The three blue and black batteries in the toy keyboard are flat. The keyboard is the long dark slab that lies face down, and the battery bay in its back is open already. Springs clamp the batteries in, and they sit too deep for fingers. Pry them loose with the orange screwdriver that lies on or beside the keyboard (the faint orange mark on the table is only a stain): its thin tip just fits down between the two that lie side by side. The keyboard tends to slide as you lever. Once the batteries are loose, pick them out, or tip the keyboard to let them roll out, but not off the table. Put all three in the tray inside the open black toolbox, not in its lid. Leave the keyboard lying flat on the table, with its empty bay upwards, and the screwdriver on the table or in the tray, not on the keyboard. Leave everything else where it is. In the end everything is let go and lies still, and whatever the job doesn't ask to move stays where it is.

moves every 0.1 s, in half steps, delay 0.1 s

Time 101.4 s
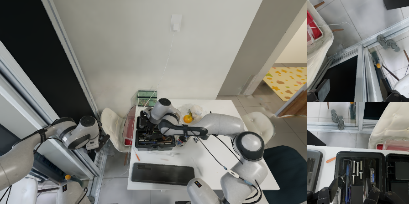C547 R487735388466594500495498600057e610657325 L396737361479597510458500409089e356641252

R593466439496502493512
R591464440494500493516
R591462438495498495514
R587462439495498497512
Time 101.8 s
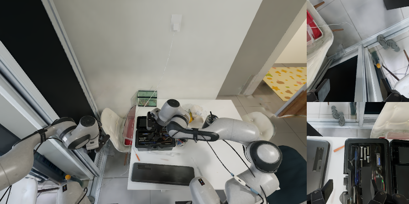C547 R500730382468595501498498600076e619656313 L396737361479597510458500409089e356641252

R563472450494498500500
R556474454494496500505
R548476456494496500505
R546476456494496500500
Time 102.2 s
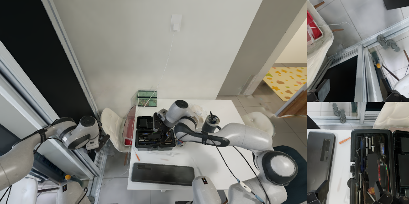C547 R510726377469595502498497600087e626656303 L396737361479597510458500409089e356641252

R543476459494496500500
R539480462494498500500
R533482468494498500500
R527486470494498500500
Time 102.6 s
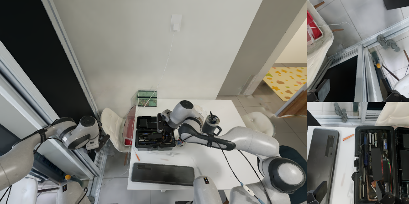C547 R515723374469595502498497600089e630659298 L396737361479597510458500409089e356641252

R524486473494496500500
R524486473493496498500
R524486473493496498500
R524486475493498498500
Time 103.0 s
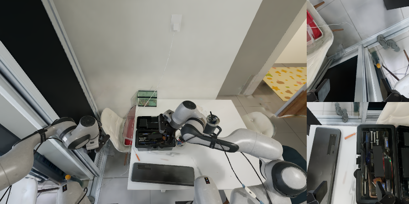C547 R517722372469595501497498600089e632660295 L396737361479597510458500409089e356641252

R520488476496498499500
R517490479
R513492480494498500500
R510494483493498498500
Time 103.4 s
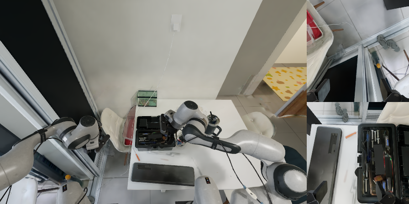C547 R519721371468595502498498600089e633661293 L396737361479597510458500409089e356641252

R510494483493496498500
R507494488
R507494494
R504496501
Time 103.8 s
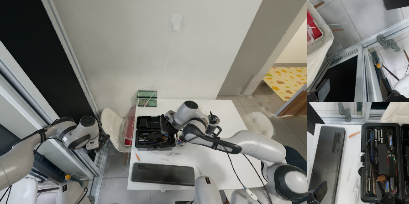C547 R520721369469595499496500600089e633661293 L396737361479597510458500409089e356641252

R503498503
R501498504
R501498504
hold
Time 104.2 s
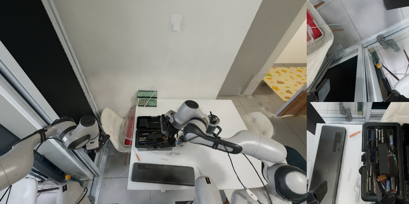C547 R520721368469595498496501600089e633661292 L396737361479597510458500409089e356641252

hold
hold
hold
hold
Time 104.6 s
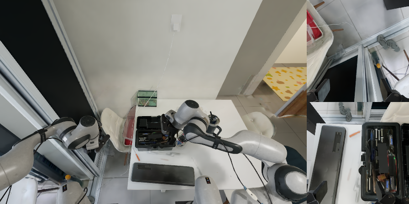C547 R521721369469595498496501600089e633661292 L396737361479597510458500409089e356641252

hold
hold
hold
hold
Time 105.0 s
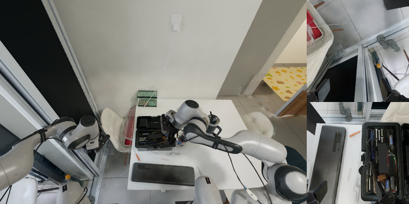C547 R520721369469595498496501600089e633661292 L396737361479597510458500409089e356641252

hold
hold
hold
hold
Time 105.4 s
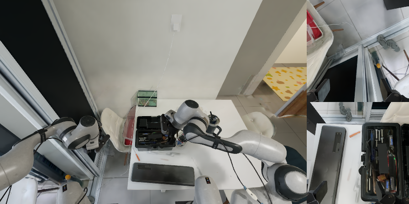C547 R520720369469595498496501600089e633661293 L396737361479597510458500409089e356641252

done
